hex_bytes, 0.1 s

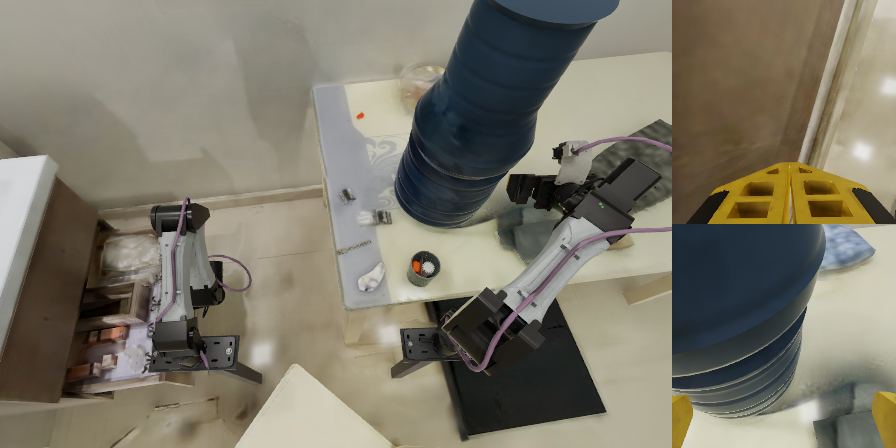R 429 591 431, -3 53 85, 100 0 3, 94. L -468 1108 327, -65 74 18, 73 55 40, 0. Camera 1286, 0 88 48, 100 0 0

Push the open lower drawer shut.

8008008008008008000008047DE820800800800FFF
